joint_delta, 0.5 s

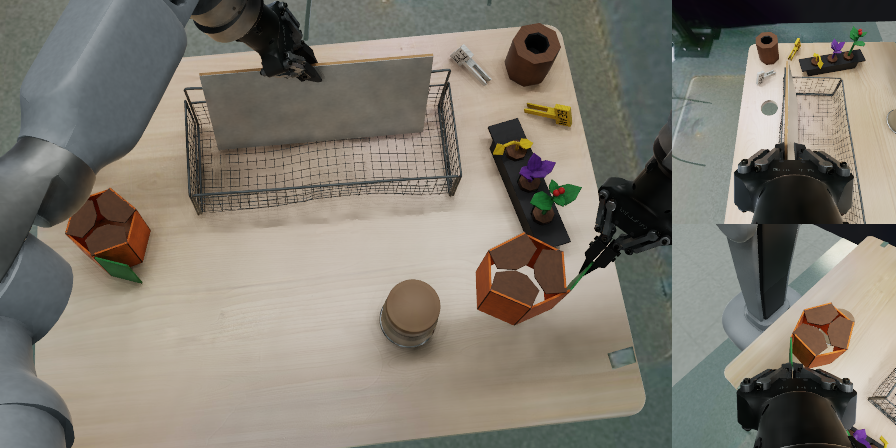R joints 28 29 -94 94 21 24 -67, 323 -266 186, -34 37 -86, 74 68 0, 2. L joints 6 -73 29 -45 3 19 73, 627 14 160, 2 -47 -88, -100 1 -3, 15. Camera 100 46 1077, 33 -4 -94, -11 -99 0

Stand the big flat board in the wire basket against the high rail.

R500500500500500500500498 L482493526526474488492511
